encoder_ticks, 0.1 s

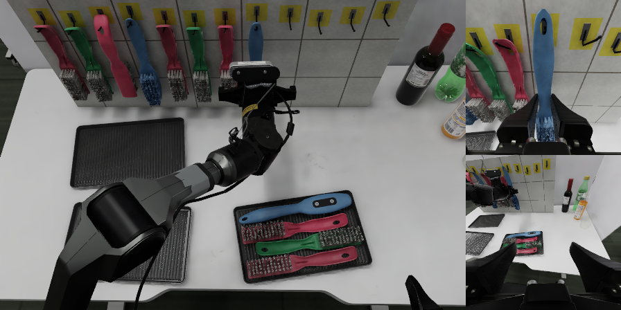R joints 7 1 -29 4 64 0, 102 -283 259, 86 16 -48, 13 -99 -10, 99. L joints -47 128 -97 -85 -47 68, 513 -11 214, 96 2 -27, 2 -100 -1, 22. Camera -6 -2 853, 46 4 -89, 3 -100 -3
2122,2056,1718,2095,2772,2044,99,1514,3500,942,1083,1511,2818,22

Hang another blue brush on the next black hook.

2122,2056,1718,2095,2772,2044,99,1517,3515,917,1077,1511,2823,0
